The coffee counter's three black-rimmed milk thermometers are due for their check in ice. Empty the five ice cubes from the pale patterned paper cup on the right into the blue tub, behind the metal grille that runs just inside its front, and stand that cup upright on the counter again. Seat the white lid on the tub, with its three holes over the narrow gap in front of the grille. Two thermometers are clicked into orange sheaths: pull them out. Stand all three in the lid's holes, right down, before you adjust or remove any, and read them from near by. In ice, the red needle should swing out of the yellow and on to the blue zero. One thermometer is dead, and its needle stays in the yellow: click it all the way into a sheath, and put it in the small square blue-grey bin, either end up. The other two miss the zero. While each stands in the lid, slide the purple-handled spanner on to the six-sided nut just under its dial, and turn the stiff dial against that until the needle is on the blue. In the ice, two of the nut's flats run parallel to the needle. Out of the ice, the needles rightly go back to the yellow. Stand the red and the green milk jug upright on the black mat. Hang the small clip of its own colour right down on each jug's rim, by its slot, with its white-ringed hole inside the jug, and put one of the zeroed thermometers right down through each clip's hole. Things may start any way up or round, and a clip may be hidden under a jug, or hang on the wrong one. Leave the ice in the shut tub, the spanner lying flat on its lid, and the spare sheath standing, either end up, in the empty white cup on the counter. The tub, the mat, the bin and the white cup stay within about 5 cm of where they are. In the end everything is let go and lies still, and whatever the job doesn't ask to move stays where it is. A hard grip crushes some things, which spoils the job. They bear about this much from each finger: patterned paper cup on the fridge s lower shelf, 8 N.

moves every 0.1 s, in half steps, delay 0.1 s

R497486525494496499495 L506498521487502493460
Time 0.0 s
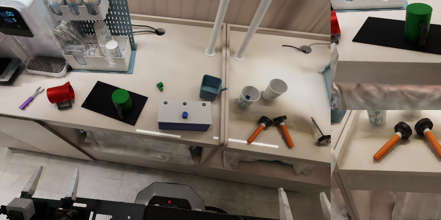C563 R593639259507510599600505493098 L428635271509506599600498491099

R493468551488492497495 L512492541474506485460
R493478543488494497500 L510500535475506489460
R493486547488494497500 L524498540477510492474
R502482558490498497500 L530490551475508489487
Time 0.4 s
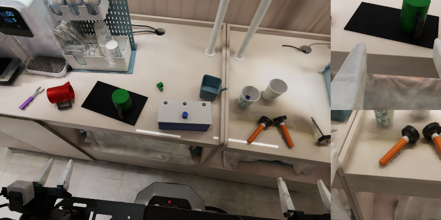C563 R592634267503516599600503496094 L431634278514519597599489488044

R498488555488496497500 L515498549475500491500
R496494557490494497500 L529498549477502494500
R493492565490492497500 L544494554477504496500
R500498570488496497500 L565494559475516497500
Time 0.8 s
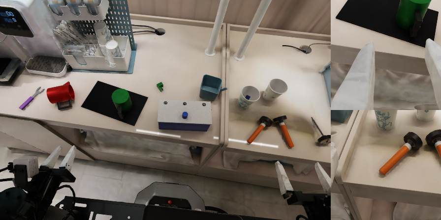C563 R592632279500524597600502500094 L435634288514536592598482492041

R498502571490496499500 L555498558478506498500
R496506573490496499500 L550500557482502500500
R496510575490494499500 L560502556482506500500
R495504551494496499500 L540500536488502499500
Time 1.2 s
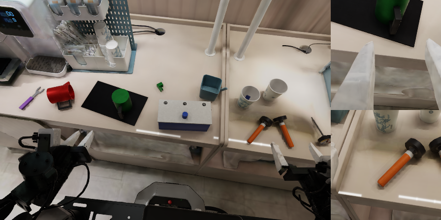C563 R592634293497531595600501502094 L445634300516548586598480493041

R497508549494496499500 L544502534490502501500
R496510561494496499500 L554504538488502501500
R498518575492496497500 L565508547486504503500
R497512551496496498500 L546506531490504503500
